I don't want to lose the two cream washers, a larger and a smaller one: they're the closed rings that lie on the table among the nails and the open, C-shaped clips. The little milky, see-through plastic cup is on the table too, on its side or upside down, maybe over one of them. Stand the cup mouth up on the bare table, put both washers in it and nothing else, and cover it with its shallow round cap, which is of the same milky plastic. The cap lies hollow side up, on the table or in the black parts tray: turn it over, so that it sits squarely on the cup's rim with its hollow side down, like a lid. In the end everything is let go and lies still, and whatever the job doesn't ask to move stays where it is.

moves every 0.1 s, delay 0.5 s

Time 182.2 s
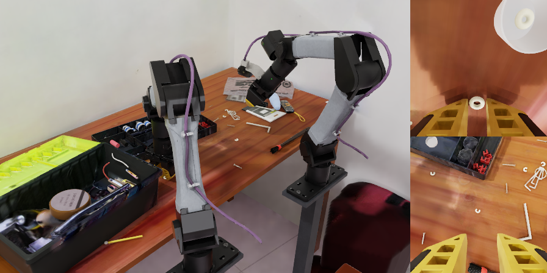C530 R532648549450582527548501588026 L468683498501600501588500452014

L518429514504498503500
L532446525501498502500
L541471525495497501500
L535490517492496500500
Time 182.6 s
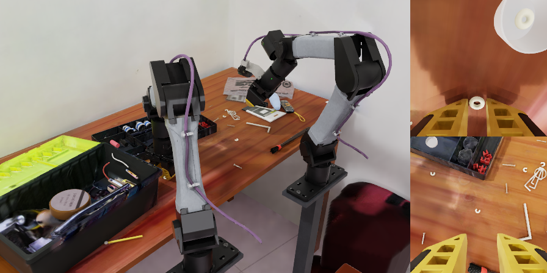C530 R532647549450582527548500588026 L469682498501600501588499452014

L526503510490494500500
L512507502494494501500
L503504504499494502500
L496500503501496502500
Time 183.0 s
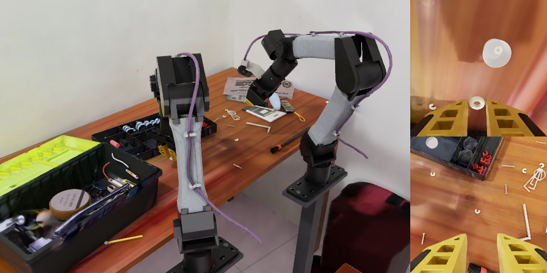C530 R532647550449582527547500588026 L479668509500600506586503449014

L492499503501498502500
L492498502
L494498502
L495497502
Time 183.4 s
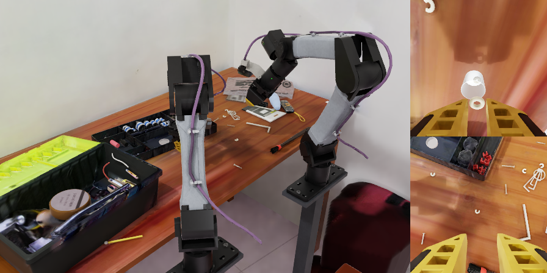C530 R532647550449582527547500588026 L484672511501600500587499451014

L494498502
L495498502
L495498502
L494497502
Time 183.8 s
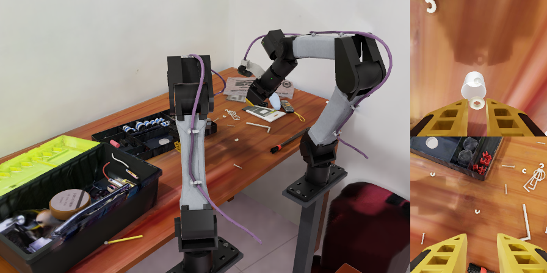C530 R532647550449582527547500588026 L484672511501600501587500451014

L495497502
L495498502
L494498502
L494498502
L495497502
L495498502
L495503501
L495508499
L495510499
L495508500
L494504503502499502500
L494503503502499502500
L494500503
L494498504
L494498503
